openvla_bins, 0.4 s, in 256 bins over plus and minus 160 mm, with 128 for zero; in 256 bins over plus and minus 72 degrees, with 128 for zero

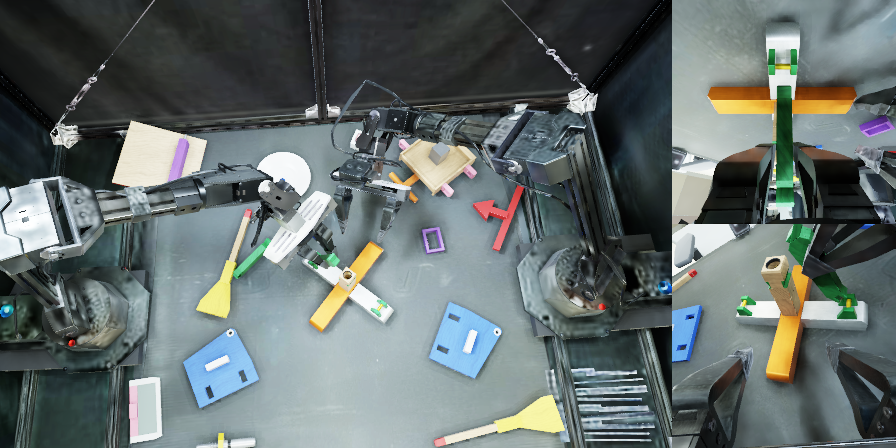R 52 17 941, -18 97 16, -89 -23 38, 67. L -14 67 896, 47 58 67, 60 -76 25, 13. Camera 981, -1 -32 -95

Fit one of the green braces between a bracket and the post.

128 128 128 128 128 128 255 126 129 133 127 130 127 0
